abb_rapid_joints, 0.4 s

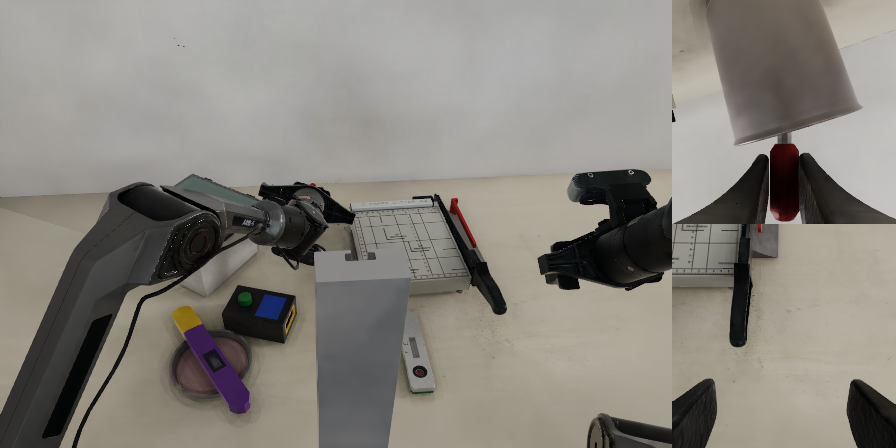R joints -19 47 -34 18 48 -29, 215 -323 159, 58 1 -82, 1 -100 0, 70. L joints -41 137 -93 -67 -33 -113, 548 0 60, 92 -10 -37, 22 93 28, 14. Camera -227 20 603, 78 -7 -62, -9 -100 0
T_ROB_R: MoveAbsJ [-19.4,46.7,-33.7,17.5,47.8,-28.7], vmax, fine, tool0;
T_ROB_R: g_MoveTo 69.9;
T_ROB_L: MoveAbsJ [-41.0,136.6,-93.1,-66.6,-32.7,-112.9], vmax, fine, tool0;
T_ROB_L: g_MoveTo 14.4;

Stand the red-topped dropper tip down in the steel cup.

T_ROB_R: MoveAbsJ [-18.6,46.6,-33.6,16.7,47.6,-27.0], vmax, fine, tool0;
T_ROB_R: g_MoveTo 56.2;
T_ROB_L: MoveAbsJ [-40.8,136.3,-93.3,-66.9,-31.5,-112.7], vmax, fine, tool0;
T_ROB_L: g_MoveTo 34.2;
